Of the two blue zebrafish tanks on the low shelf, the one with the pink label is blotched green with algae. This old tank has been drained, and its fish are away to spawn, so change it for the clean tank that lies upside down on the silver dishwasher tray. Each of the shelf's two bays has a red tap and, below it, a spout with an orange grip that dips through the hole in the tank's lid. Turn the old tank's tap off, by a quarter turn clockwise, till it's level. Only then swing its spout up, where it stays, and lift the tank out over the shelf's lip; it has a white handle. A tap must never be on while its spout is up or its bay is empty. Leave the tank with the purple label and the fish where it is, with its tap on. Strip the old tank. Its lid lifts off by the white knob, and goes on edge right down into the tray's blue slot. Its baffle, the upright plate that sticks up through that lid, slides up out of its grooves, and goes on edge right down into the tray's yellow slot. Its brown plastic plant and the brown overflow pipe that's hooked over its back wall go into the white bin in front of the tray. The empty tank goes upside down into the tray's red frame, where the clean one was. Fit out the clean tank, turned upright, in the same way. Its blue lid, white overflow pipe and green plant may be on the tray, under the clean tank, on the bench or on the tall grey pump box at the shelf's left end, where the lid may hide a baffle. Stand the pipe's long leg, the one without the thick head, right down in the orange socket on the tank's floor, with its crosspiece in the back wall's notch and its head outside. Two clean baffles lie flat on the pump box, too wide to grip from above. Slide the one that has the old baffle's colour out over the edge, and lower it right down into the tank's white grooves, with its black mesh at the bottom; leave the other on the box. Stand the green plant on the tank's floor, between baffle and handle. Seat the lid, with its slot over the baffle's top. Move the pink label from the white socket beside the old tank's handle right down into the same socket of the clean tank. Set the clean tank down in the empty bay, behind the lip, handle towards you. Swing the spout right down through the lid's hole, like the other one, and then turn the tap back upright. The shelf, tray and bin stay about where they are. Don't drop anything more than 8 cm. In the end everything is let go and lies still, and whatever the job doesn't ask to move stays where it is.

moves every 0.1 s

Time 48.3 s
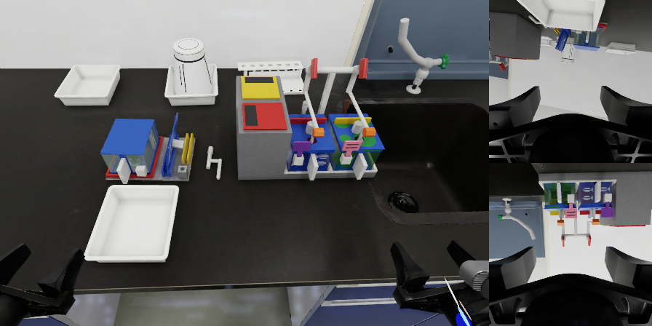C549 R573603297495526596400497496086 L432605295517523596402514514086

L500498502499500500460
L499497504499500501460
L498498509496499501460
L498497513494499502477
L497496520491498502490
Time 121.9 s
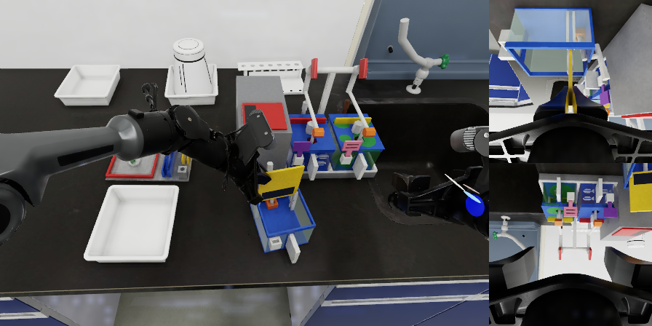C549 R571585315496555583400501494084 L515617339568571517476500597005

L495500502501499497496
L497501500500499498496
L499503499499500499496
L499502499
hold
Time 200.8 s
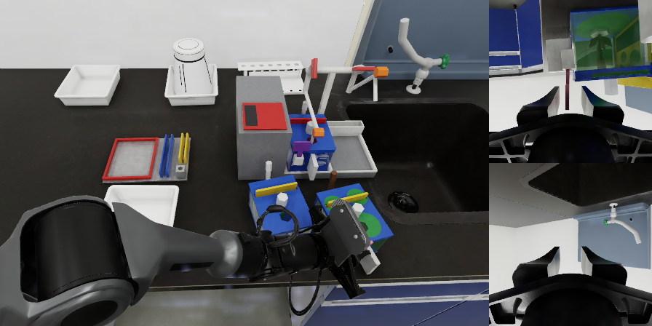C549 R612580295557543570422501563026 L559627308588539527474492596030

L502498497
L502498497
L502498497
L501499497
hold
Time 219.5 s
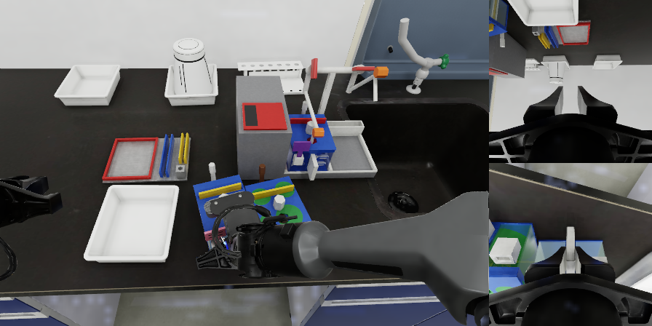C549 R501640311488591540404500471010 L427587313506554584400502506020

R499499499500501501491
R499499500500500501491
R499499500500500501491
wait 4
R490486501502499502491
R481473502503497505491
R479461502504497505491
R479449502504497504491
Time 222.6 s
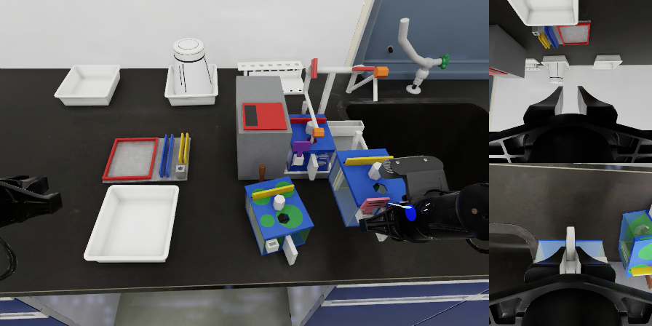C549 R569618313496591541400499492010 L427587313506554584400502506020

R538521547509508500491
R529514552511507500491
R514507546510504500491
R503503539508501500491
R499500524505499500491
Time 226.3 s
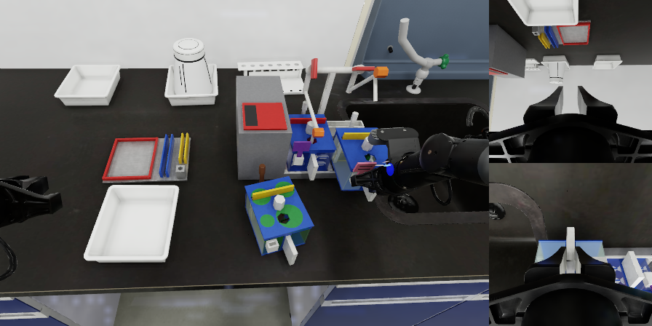C549 R577630344497591542400498496010 L427587313506554584400502506020

R499491530
R499489531502500499491
R499488531
R499487528
R500486525
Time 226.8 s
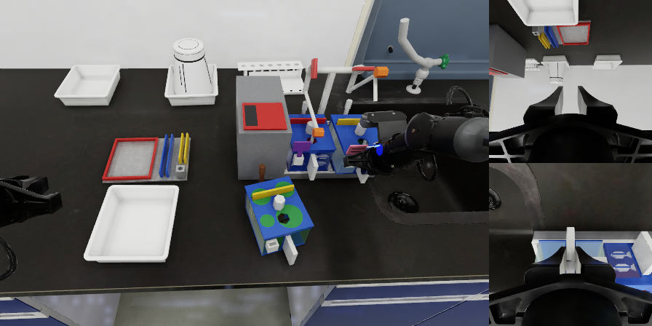C549 R577630357497591542400499496010 L427587313506554584400502506020

R500486519502500500491
R500486514
R500486511
R501485511503501499491
R501489507503500499491
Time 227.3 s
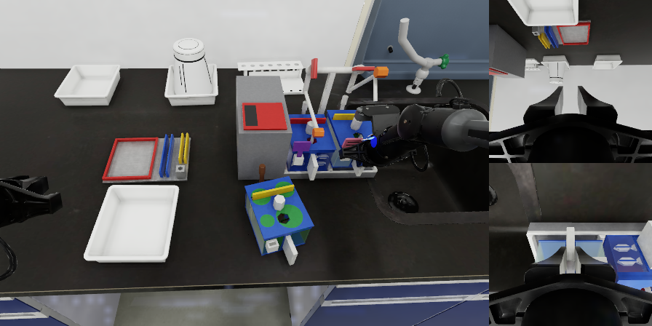C549 R576631363497591542400499496010 L427587313506554584400502506020

R501492504504501500491
R501495501503500500491
R501496501503500499491
R501499499
R501502498501500499491
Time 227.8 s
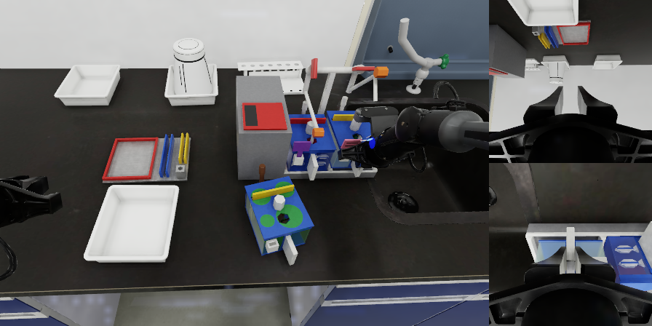C549 R576632363497591542400498497010 L427587313506554584400502506020

R503503499
R504505500500500499491
R504504500
R504504500
R504504500
R504504500
R504504500
R504503500
R504504500
R504504500
R504504500
R504503500
R504504500
R504504500
R504504500
R504497502501500499491
R504490505502501499491
R503491502500501499491
R504492499499501499491
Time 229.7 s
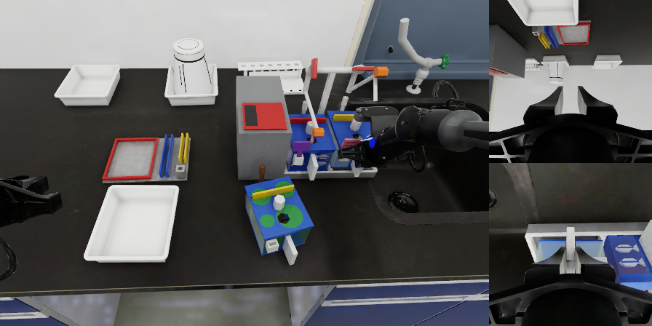C549 R576632363497591541400498498010 L427587313506554584400502506020

R504494497
R505497496499500499491
R504497497
R504496497
R505496497
R505496497
R504496497
R504496497
R504497497
R504497497
R504497497
R503498497
R503498497
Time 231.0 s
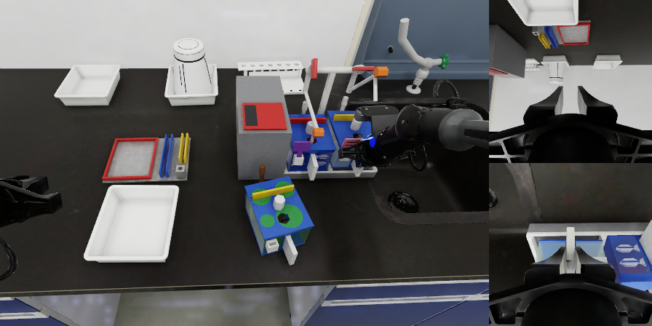C549 R577632363497591541400498497010 L427587313506554584400502506020

R502498497
R501498498
R497496502
R497496502
R497497502
R498497502
R498497502
R498497502
R498497502
R498498502
R500496506502500500491
R501495509503500500491
R501499507
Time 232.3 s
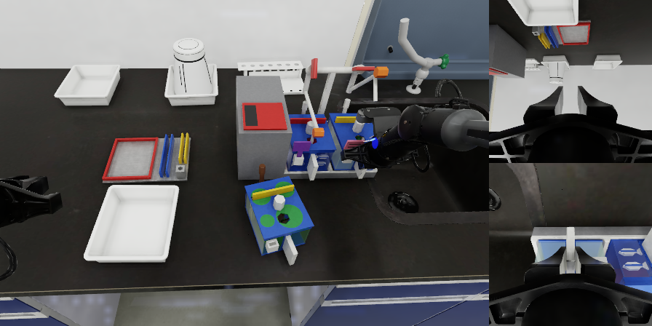C549 R578632362498592540400499497010 L427587313506554584400502506020

R502502505
R502505504
R502508502
R503509501
R503509501
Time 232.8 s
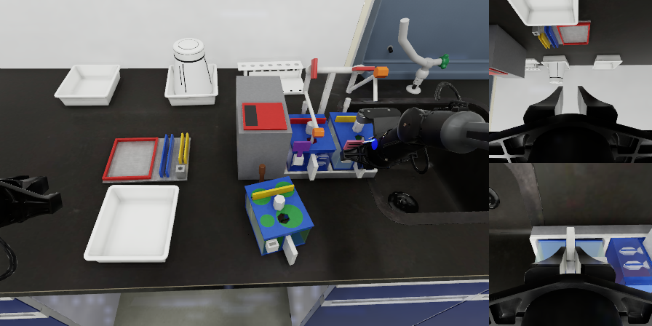C549 R578633362498591541400498498010 L427587313506554584400502506020

R501507502
R500505503
R500504503
R500504503
R500504503
R500504503
R500503502
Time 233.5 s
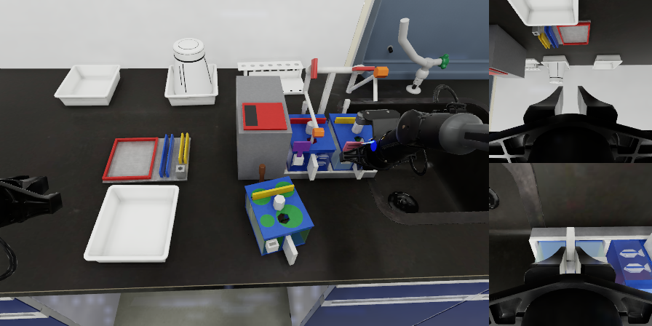C549 R578634363498591542400499498010 L427587313506554584400502506020

R500502502
hold
hold
hold
hold
hold
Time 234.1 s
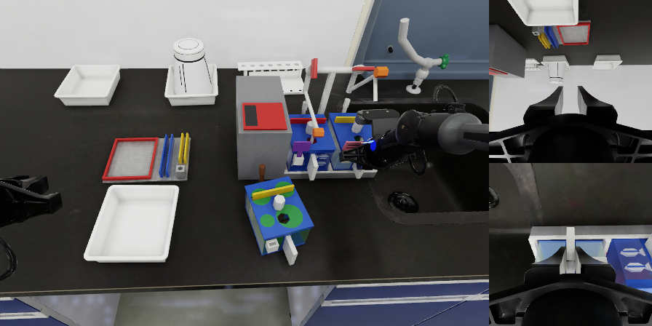C549 R578634363498591542400499498010 L427587313506554584400502506020

R500504496498499499517
R500507493497499500517
R500510490495499500512
R499516482491499500500
R500510477490500500500
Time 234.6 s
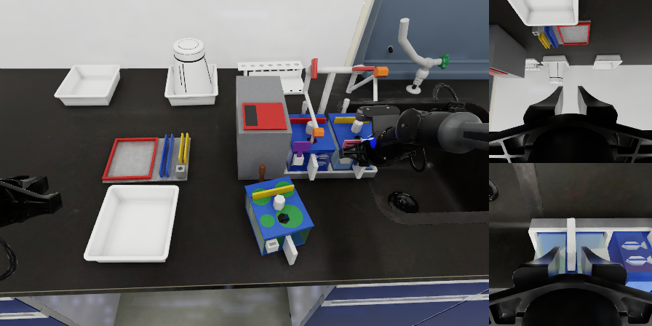C549 R578633365498589545400499497025 L427587313506554584400502506020

R501502473490500500500
R502491468490500500500
R502483464490500500500
R502467471494499500500
R502454480497498500500
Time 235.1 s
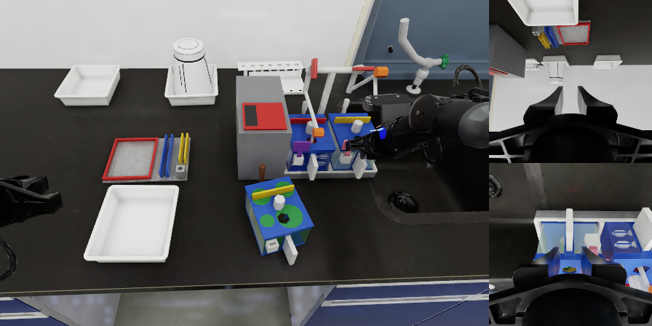C549 R577620361498589546400500496025 L427587313506554584400502506020

R502444495502499500500
R502438507505500500500
R500441517507501501500
R499446522507501502500
R498454524507502502500
